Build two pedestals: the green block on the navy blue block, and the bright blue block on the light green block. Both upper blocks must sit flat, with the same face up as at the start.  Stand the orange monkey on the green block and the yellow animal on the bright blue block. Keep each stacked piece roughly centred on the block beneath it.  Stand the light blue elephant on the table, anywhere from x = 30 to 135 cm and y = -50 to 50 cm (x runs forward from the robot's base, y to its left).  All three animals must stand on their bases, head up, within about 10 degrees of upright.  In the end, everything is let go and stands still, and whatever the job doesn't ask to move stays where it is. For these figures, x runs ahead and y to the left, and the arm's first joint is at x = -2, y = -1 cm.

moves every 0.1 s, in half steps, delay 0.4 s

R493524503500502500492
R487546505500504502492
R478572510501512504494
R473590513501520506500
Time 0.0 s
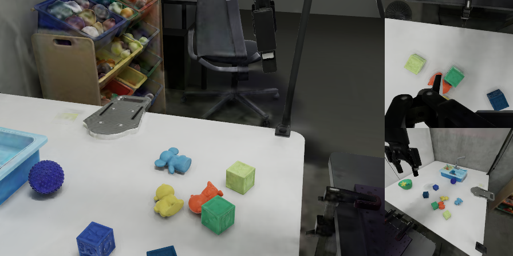C530 R528565408521598501486504401087e619463363

R472596515501524506500
R472598517498528508500
R470598516498530510500
R470598516498532510500
R477572512498524508500
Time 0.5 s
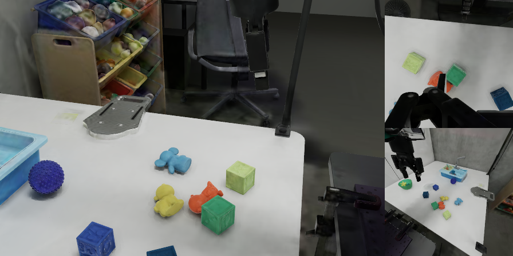C530 R526574408520598501482504402079e615462365

R477572512500524508500
R473574513502526509500
R470584514502530511500
R479568512500524508500
R479574514501524506500
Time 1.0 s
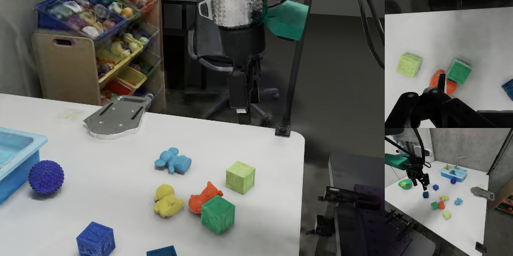C530 R521591411515599498467503406079e604462369

R476578516500526508500
R472588515502530509500
R479570512501524506500
R479576514503524507500
R476578516502526509500
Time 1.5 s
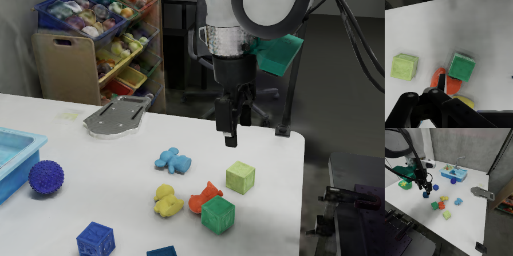C530 R517605412510599498454502411079e592464374

R472588519504528509500
R478570516503522507500
R479574514503522505500
R474568515503522507500
R471566512503522507500
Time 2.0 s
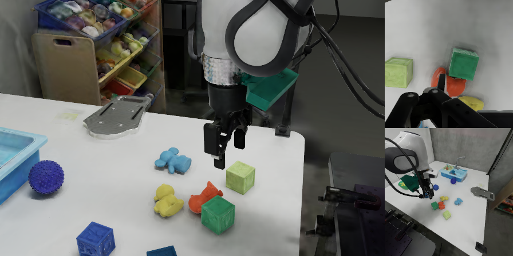C530 R514620414505600498442501419079e580469378

R473562511501520506500
R474550507501516504500
R476542507501512504500
R480534506501510504500
R483528505499508504500
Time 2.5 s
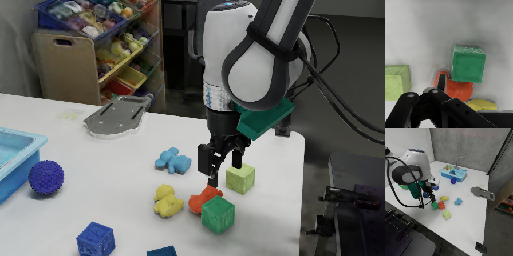C530 R512632416502600499433501426079e570474382

R483526505499506504500
R483522505499506504500
R484522507499506504500
R485522505500506502500
R487518505500506502500
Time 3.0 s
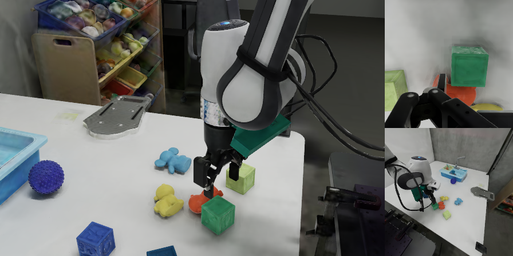C530 R511638416502600500430501429079e564478384

R487512503
R487508503
R487504503
R487502501
R487500501
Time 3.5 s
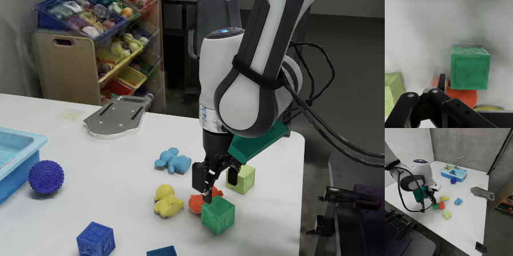C530 R510642416502600500429501429079e561481385

R489502502
R494502501
hold
hold
hold
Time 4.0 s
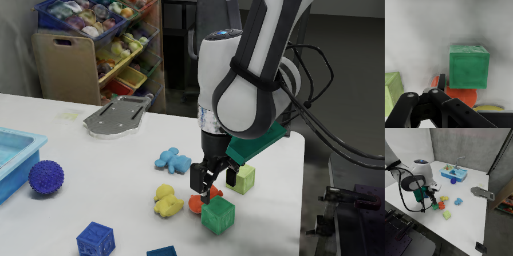C530 R509642417501600500428501430079e561481386

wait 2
R502520509
R505542515
R505558515
R505570515
R500568510
R499564506
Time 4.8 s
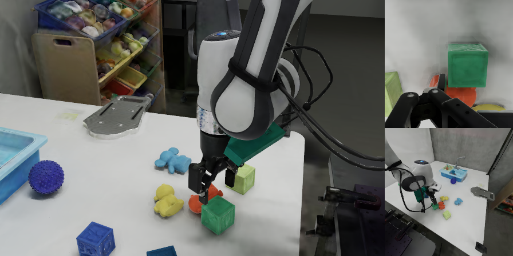C530 R509643417500600500427500431079e560482387

R495552505500494500500
R495544503500494502500
R497532505500494502500
R499524506500494500500
R501514506500492500500
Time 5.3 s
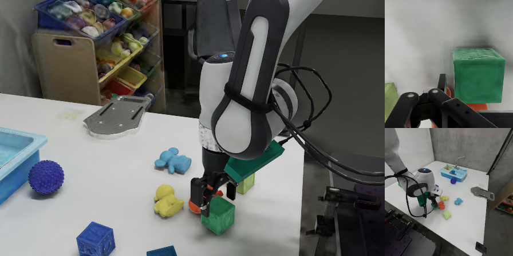C530 R510655418501600500426500433079e554490392

R499506506502492500500
R499502504502492500500
R501500504500494500500
R501498504500494500460
R501498504500494500460
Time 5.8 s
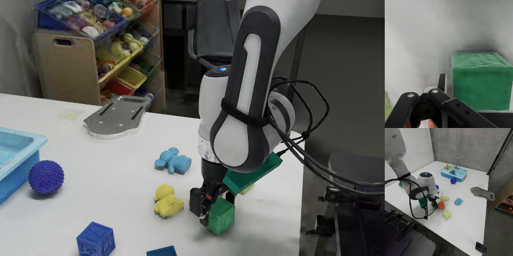C530 R509659418500600500426500433079e551494394

R502498502500494500460
R502500502500496500460
R502500502500498500460
R502500500500498500460
R502500500500500500460
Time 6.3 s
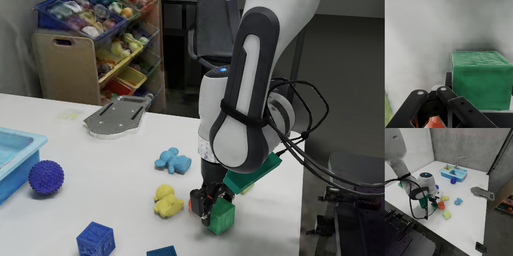C530 R509659419500600500427500432061e551495394

R502500500500500500460
hold
hold
hold
hold
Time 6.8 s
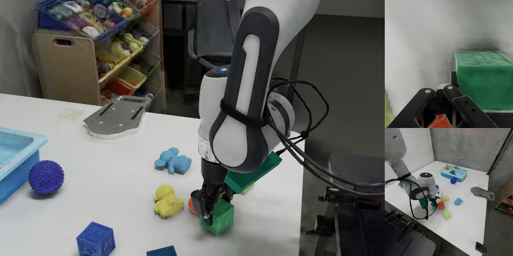C530 R509659419500600500428500431055e552493393

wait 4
R500498500
hold
R501480496
R501462494
R500436490
R501410484
R506400481
R509396475
R515420479
R516444483
R517466485499504494490
R517480489499504494490
R514486491499504494490
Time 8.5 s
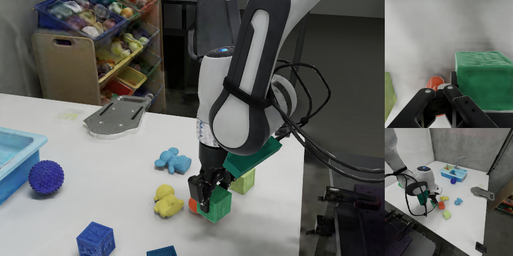C530 R507647418497600500429498430055e556487390

R512486492499504494490
R508484491
R503486495
R503490496
R502496500
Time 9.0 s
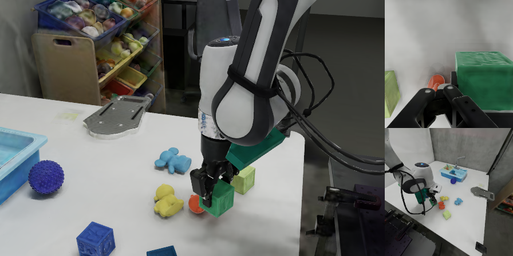C530 R508645417499600500429499430055e559483388

hold
R502504502
R500504502
hold
R498504502
